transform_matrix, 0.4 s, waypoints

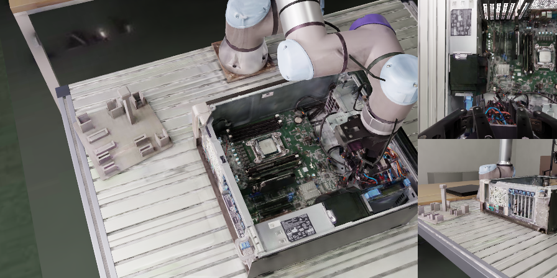R 527 59 221, 0 0 -100, -100 0 0, 41. Camera 899 -419 1184, -48 16 -86, 33 95 0
matrix: 0.000 -1.000 0.003 0.527 -1.000 0.000 0.004 0.059 -0.004 -0.003 -1.000 0.221; gripper: 0.041

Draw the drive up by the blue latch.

matrix: 0.000 -1.000 0.002 0.594 -1.000 0.000 0.003 0.082 -0.003 -0.002 -1.000 0.195
